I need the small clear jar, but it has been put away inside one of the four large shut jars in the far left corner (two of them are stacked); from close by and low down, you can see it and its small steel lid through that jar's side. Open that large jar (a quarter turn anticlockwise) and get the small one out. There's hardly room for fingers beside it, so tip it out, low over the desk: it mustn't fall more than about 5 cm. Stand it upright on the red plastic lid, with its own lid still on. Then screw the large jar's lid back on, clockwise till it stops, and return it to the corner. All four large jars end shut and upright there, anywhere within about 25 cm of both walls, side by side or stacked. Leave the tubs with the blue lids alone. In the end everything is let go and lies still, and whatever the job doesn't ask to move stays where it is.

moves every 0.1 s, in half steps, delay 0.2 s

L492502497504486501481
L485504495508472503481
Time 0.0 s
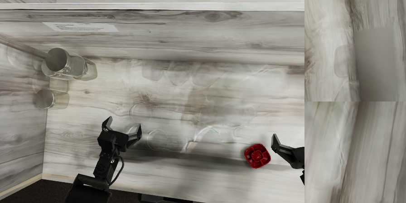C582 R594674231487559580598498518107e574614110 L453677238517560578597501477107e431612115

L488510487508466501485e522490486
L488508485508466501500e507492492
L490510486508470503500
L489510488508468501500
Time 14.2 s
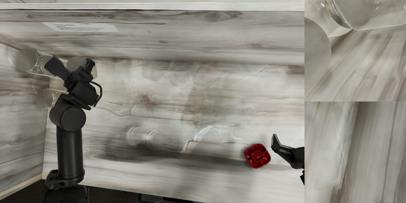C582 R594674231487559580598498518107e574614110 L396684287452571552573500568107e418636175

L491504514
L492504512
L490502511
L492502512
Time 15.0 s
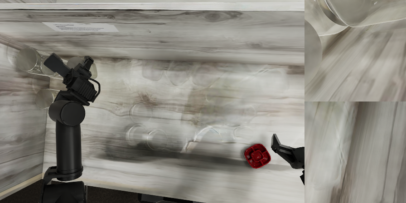C582 R594674231487559580598498518107e574614110 L393687290452571552573500568107e417635178

L499496502
L499498502
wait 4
L500500500500498500460
L500500500500498500460
L500500500500500500460
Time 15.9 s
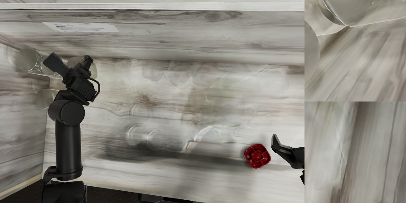C582 R594674231487559580598498518107e574614110 L393686291451570552573500569100e417635178

L501502498500500500460
L501502498500500500460
L500500500500500500460
L517480493500508500490
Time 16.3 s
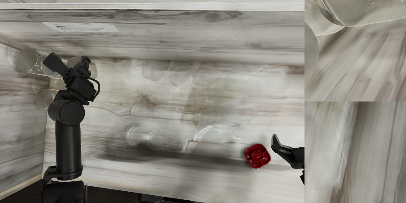C582 R594674231487559580598498518107e574614110 L393686291451570552573500569085e417635178

L532458488500518500490
Re535482495 L545460480501528503490
Re547476493 L552476472501534503490
R498504495 L565492466499538502490
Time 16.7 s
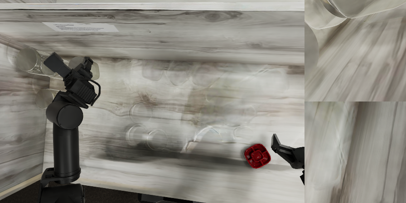C582 R594674231487558580599498517107e576614109 L399680289458570558580499560085e414634174

L565492466497540501490
Re537482498 L565492466497540501490
Re545476499 L563490467499538502490
L565494466499538502490
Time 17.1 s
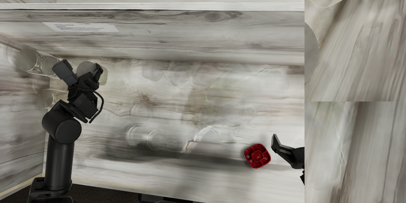C582 R594674231487558580598498518107e580611109 L415678283478570568595499532085e406629166

L565496466499538502490
L566498464499540504490
Re530484500 L566502464499540504490
R471506505505488504500e536486506 L563504467499536502490e476476490
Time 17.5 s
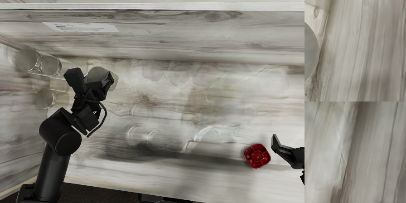C582 R594674231487559580598498518107e584609109 L427676277494570571600500509085e400624162

R439516506506474506500 L557504469499532502490e479480493
R446518504504478508500 L542504477498524499490
R446512509508478507500 L542504477500526500490
R435512509510474508500 L549502475499530502490
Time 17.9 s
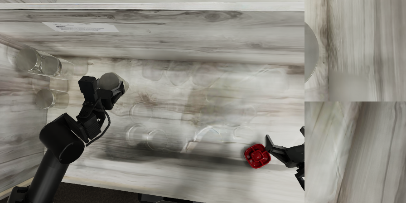C582 R585676231475556579595501530107e589609110 L438677271510570570599500486085e395620161

R447512507506480508500 L543504475497524501490
R448512509508480507500 L541502479499524502490
R437512512510474508500 L550500477502530501490
R446512509506478508500 L543500479500524500490
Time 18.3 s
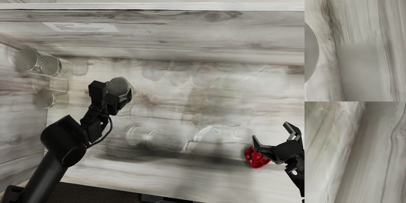C582 R574679232459549577589503545107e591612114 L447678267522571567595500468085e392616162

R447510511508480507500 L543500481500524500490
R437512512510476508500 L552500480502530501490
R448512509508480507500 L542498483502524501490
R449510512508478507500 L543498481500524500490
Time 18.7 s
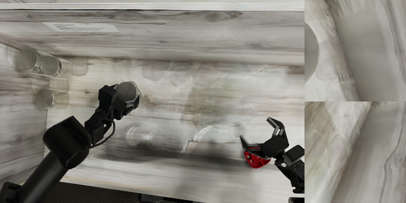C582 R561682233443543570579505561107e593616120 L457679262535570562587500450085e389614165

R439514510507474509500 L552498478500530500490
R449510512508480507500 L544498484502524501490
R449510512508480507500 L542498483502524501490
R439512510509474510500 L550498477500530500490
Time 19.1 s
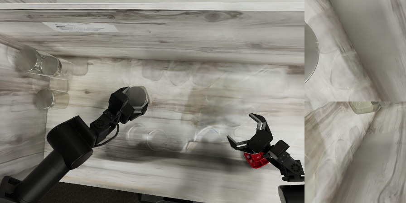C582 R548685235429535561566505575107e593623128 L466679257546571554575500434085e388612169

R449508514508480507500 L542498483500524500490
R450510514508482507500 L541496485502524501490
R440512513510476508500 L550498477502530501490
R451510513508480507500 L544498484502524501490
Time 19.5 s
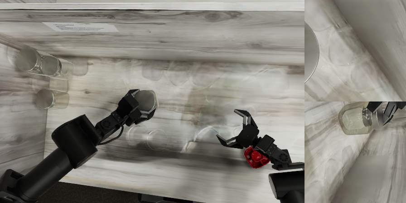C582 R538687235419529551554505584107e591628136 L474680253554571545564500423085e388613173

R450508516508480507500 L541498485502524501490
R440514513507478509500 L549498481501528498490
R446510515507482509500 L545498482501524498490e514516520
R447512518507486509500 L536506489502518501490
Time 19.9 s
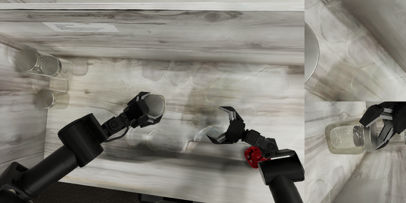C582 R524690236409521535537502593107e586634148 L484680248563571533546501411085e389614178

R443514518506486508500 L534514489500516500490
R434516519505486510500 L534518489500516500490
R462508518504492506500 L521508495501510498490
R462510518502496505500 L509512499
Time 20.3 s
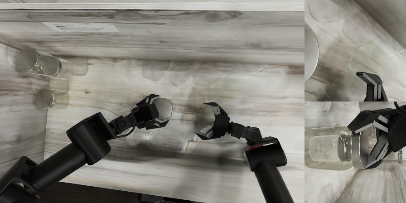C582 R511693238404514526526501597107e579639159 L490683246566571525535501406085e392617181

R451516519504496508500e471506564 L501522503
R436518520503496510500e456506582 L502528501
R440512526502498505500 L503516499
R446504526 L499508497
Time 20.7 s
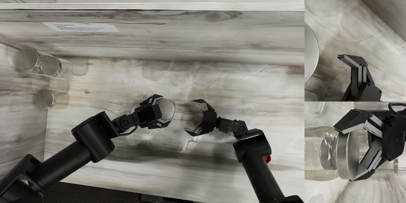C582 R501696240403510521522500598107e572640169 L491686246567570525535501406085e393618181

R457500521 L497508497
R480500514 L497508497
R485500512e505496521 L495508496
R485504512e506496525 L495508496
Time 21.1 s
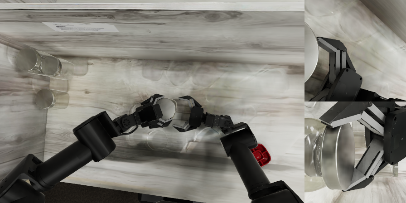C582 R491697243402508521521500598107e566640177 L492686246567570525534501406085e393619181

R483504507 L495508496
R488502511 L497508497
R492500510 L497508497
R497502509 L495508496
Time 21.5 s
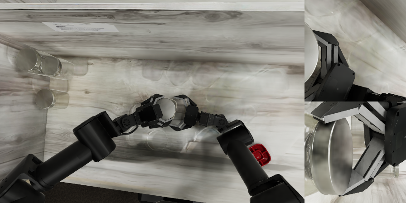C582 R486697244403508521521500598107e564640180 L492686246567570525534501406085e393619181

R497502509 L495508496
R496502511e504496518 L495508496
R497500509e506496519 L497508497
R501504504 L497508497
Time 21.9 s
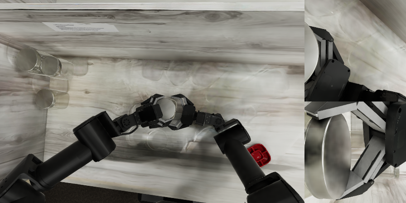C582 R484697245403508521521500598107e563640182 L492686246567570525534501406085e393619181

R506502506 L495508496
R509502510 L495508496
R510502508 L495508496
R510500508 L495508496
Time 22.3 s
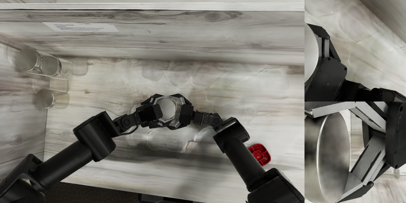C582 R483697245402508520520500598107e564639183 L492686246567570525534501406085e393619181

R510500508 L495508496
R507500505 L495508496
R504502501 L495508496
L495508496
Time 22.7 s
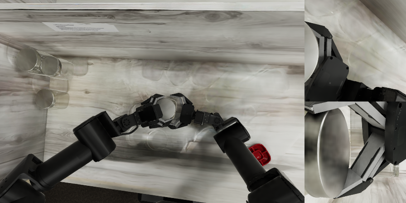C582 R484697246403508522522500598107e564639183 L492686246567570525534501406085e393619181

L495508496
L495508496
L495508496
R500500500500500500460 L495508496
R500500500500500500460 L495508496
R500500500500500500460 L495508496
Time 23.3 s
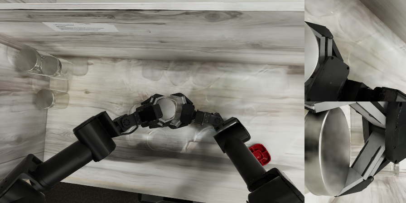C582 R484697246403508522522500598099e564639183 L492686246567570525534501406085e393619181

R499500502500500500460 L495508496
R499500502500500500460 L495508496
R502500501500500500460 L495508496
L495508496
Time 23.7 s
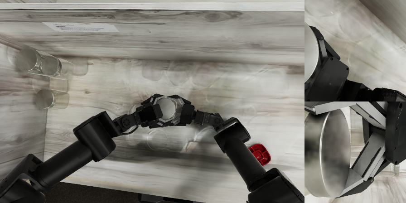C582 R484697245403508522522500598086e564639183 L492686246567569526534501406085e393619181

L495508496
L495508496
L495508496
L495508496
L495508496
L495508496
L495508496
R499500502500506500490 L497508497499492502490
R501500503500512500490 L498506499499484502490
R499500502500522500490 L496508499497474501490
R499500502499528502490 L494506498497468501490
R501500498499530502490 L496506494496464501490
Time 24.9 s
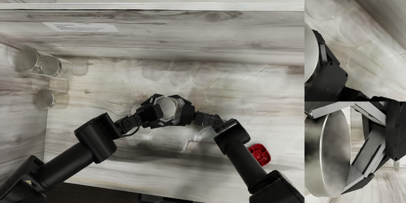C582 R484697247405509530530499595086e565640179 L492686248564569533544502410085e395621178

R501500498500530500490e517504464 L496506494496462501490
R501500498500530500490e516502467 L496506494498462499490
R499500497500528500490 L496506494498462499490
R500500500497530501490 L496506492496462499490
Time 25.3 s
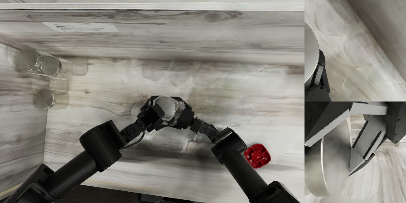C582 R485697247414508551551499586086e567641171 L491686248553569549567502426085e401625170

R500500500497532501490 L494506494496462499490
R500500500499532502490 L494506494496462499490
R502500501499530502490e490500486 L496506494496462499490
R502500501500526500490e496500494 L496506494498466499490
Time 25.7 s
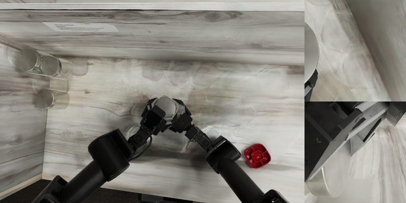C582 R485697248427508568568500573086e566641165 L490686249538569561585501447085e409630160

R500500500500522500490 L496506494498472499490
R500500500500516500490 L498506495497480501490e544508467
R500500500500512500490 L498506495497488501490e532506475
L498506493496494499490
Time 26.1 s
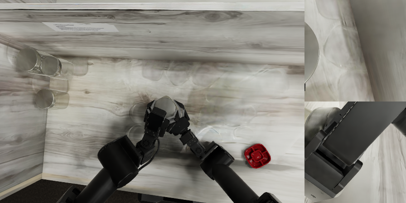C582 R486697248439508579579500561086e564641163 L489686249525569568594501465085e418633153

Re506500508 L498506493
Re509500512 L498506495
L498506495
L498506495
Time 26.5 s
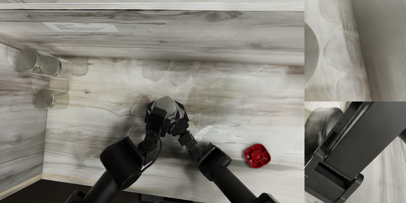C582 R486697248441508581581500559086e563641163 L489686249523569568594500467085e422634151

L498506495
L498504495
L498504495
L499504496
L499504496
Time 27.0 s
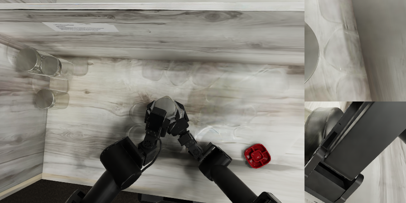C582 R486697248442508581581500559086e564641164 L489686249523570568594500467085e422634151

L499504496
L501500498
L502496501
L502488501
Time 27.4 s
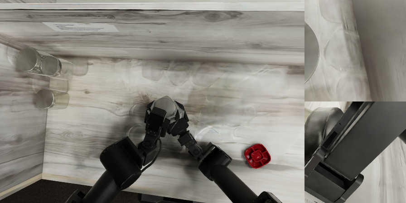C582 R486697248441508581581500559086e564641164 L489686249523570568594501467085e422634151

L502482501
L503476503
L503476503
L503476503
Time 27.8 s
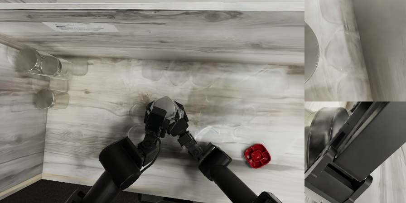C582 R485697248441508581581500559086e564641164 L489684249523571567594501467085e422634151

L503474503
L503474503
L500472506
L500474506
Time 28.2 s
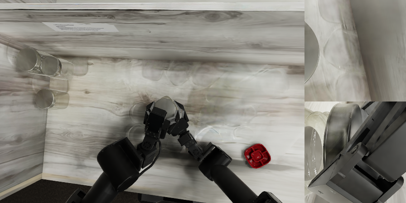C582 R486697248442508581581500559086e564641164 L489681248523571566594500467085e422634151

L500474506
L500480506
L500488506
L500492506
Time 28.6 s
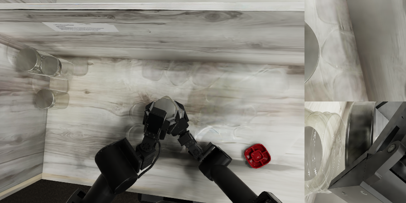C582 R486697248442508581581500559086e564641164 L489677248523571566594500467085e423634151

L500492506
L500492506
L500492506
L501494504
L501496504
hold
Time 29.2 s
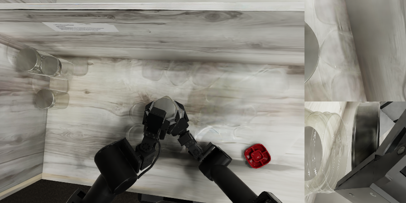C582 R486697248442508581581500559086e564641164 L489677248523571567594500467085e423634151

hold
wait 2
L471498509
L443498518
L435500517
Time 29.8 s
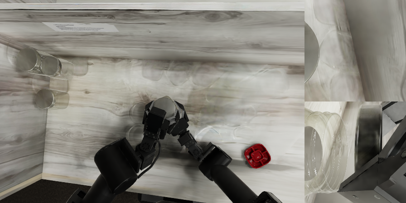C582 R486697248442508581581500559086e564641164 L487676250524570567594499467085e421633151

R512488502504500489490 L435502515
R525476502510500478490e569494490 L431502516
R527472501511500481490e568492494 L435502515
R518474498512498479490 L435502515
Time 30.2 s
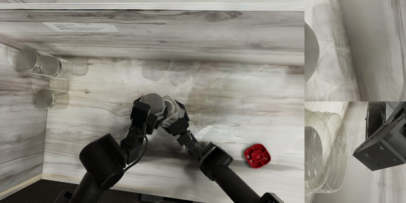C582 R490695249444511582581489557086e570640162 L474675254524570567594500467085e414630151

R523474502513500475490 L431502516
R522476499510500478490 L433502515
R523484500509502480490 L434502513
R527486501512502477490 L431502516
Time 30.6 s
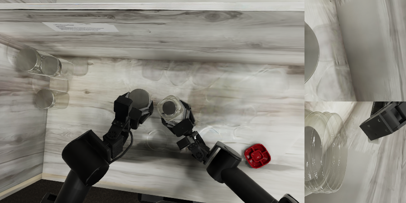C582 R494691249446514583578471556086e580639160 L462675258524570568594500467085e408626151

R525492500510500478490 L433504515
R529494502511502474490 L464504506
R535496504515502469490 L488506498
R537496502516502467490 L499504496
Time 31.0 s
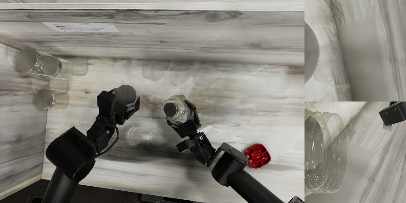C582 R499691249449517584572455553086e585637159 L453674261523570568595500467085e404624151

R539496503516502467490 L499504496
R535496502516502467490 L499504496
R536498500514502465490 L499504496
R534498499514500465490 L499504497
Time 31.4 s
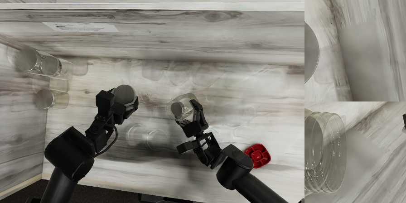C582 R507690250455519587559433545086e590635157 L453674260523570568595500467085e403623151

R534498499516500467490
R536500500516502467490
R536500500514502467490
R534500499514502467490
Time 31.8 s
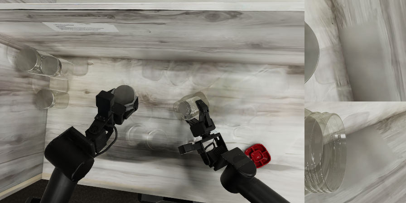C582 R515691251462520590539415536086e594633157 L453675260523570567594500467085e403623151

R534500501514500465490
R534500499514500465490
R536500500514502467490e503498492
R534500501514502467490e499500491
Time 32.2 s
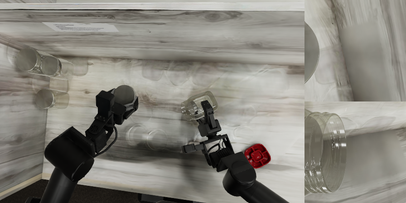C582 R524690251468518593513404524086e596632156 L453675260523570567594500467085e403623151

R536504500514502465490
R535504502514502465490
R532506500513502464490
R522502499509502463490
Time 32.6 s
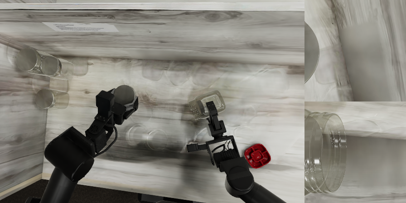C582 R530690252474516595492401514086e596632155 L453675260523570567594500467085e403623151

R510500497504504463490
R493498495502504465490
R485498495498504463490
R481496493497506465490
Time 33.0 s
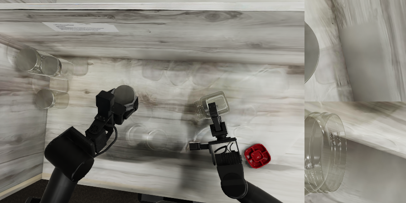C582 R534691251481518596465407511086e594633156 L453675260523570567594500467085e403623151

R479496495497506465490
R479496495497506467490
R480496495497508467490
R482496496498510470490
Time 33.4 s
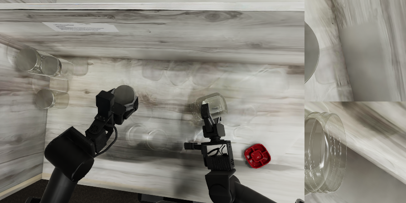C582 R531690250491525597443420515086e589635158 L453675260523570567594500467085e403623151

R482496496497510471490
R484496497497510471490
R485496499499510474490
R492498499500508483490e474506491
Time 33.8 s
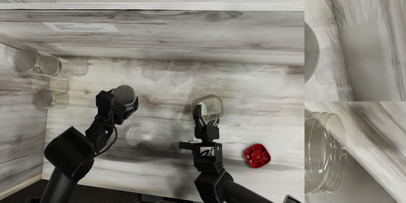C582 R527689248504527596427435522086e583638159 L453675260523570567594500467085e403623151

R492500497495510483490
R494502494492514480490
R492498497496510486490
R494498498495514485490
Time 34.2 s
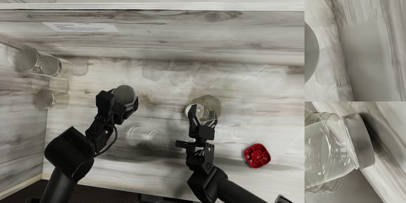C582 R525688248515528595421446529086e578639159 L453675260523570567594500467085e403623151

R495500496490520480490
R492498497493512489490
hold
hold
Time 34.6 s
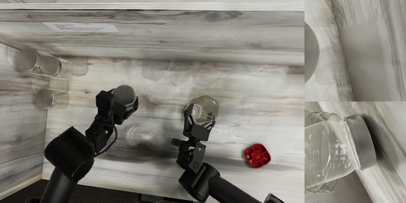C582 R524688248527530592419456538086e573640159 L453675260523570567594500467085e403623151

hold
hold
R511504506504494514490
R524506510508486526490
R530504511509482529490
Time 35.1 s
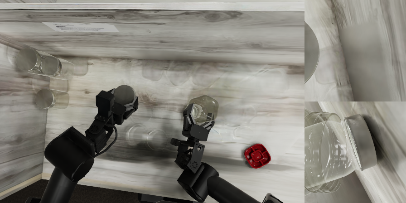C582 R525689248524531592420452537086e574640159 L453675260523570567594500467085e403623151

R530502511508480530490
R530500512510480533490
R531502513510482531490
R535500514510484531490
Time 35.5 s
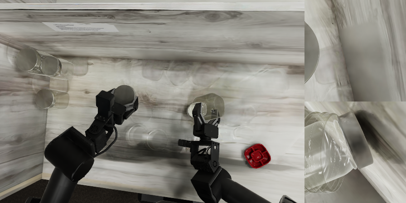C582 R532690251502528596431430521086e586637159 L453675260523570567594500467085e403623151

R541500516508486532490
R548500519508488532490
R553500523509490535490
R564500524505494527490
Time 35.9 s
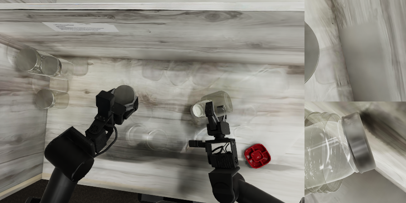C582 R538691253487522597447416512086e595633160 L453675260523570567594500467085e403623151

R567500526503496520490
R569496526503496516490
R571496527502498513490
R560482523503500520490
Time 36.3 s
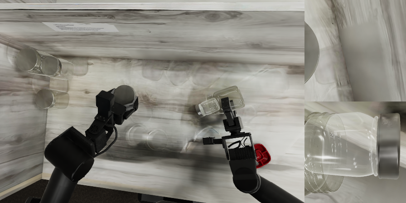C582 R551692258480517596462408508086e604628160 L453675260523570567594500467085e403623151

R548470519503500529490
R526458511503498533490
R511450506505498535490
R494452500504498537490
